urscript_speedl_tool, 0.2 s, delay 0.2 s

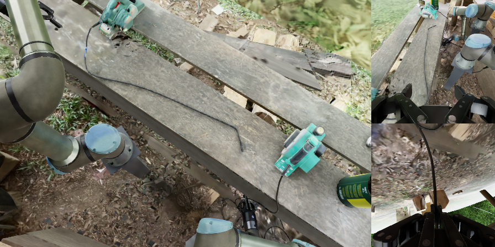R 360 1687 44, -1 49 87, -95 -28 15, 8. L -483 859 588, 56 79 -24, -39 0 -92, 88. Camera 1202, 0 96 29, 100 0 0

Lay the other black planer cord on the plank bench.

speedl(in_tool([-0.028, 0.048, -0.073, -0.12, 0.19, 0.23]), a=5) # right
rq_move(255) # right
speedl(in_tool([0.000, 0.000, 0.000, 0.00, 0.00, 0.00]), a=5) # left
rq_move(0) # left
